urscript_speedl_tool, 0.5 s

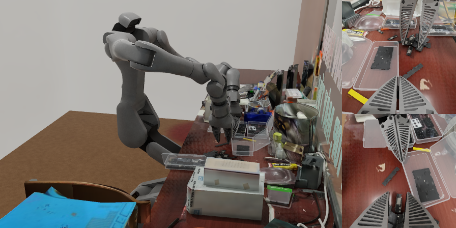R 242 738 1671, 17 91 39, 92 0 -40, 38. L 296 767 1781, -8 71 -70, -99 0 11, 2. Base. Camera 796, 0 34 94, 100 0 0

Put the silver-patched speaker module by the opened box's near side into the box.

speedl(in_tool([-0.024, 0.006, 0.048, -0.07, 0.00, 0.13]), a=5) # right
rq_move(199) # right
speedl(in_tool([0.000, 0.000, 0.000, 0.00, 0.00, 0.00]), a=5) # left
rq_move(255) # left
set_base([0.000, 0.000, 0.000])
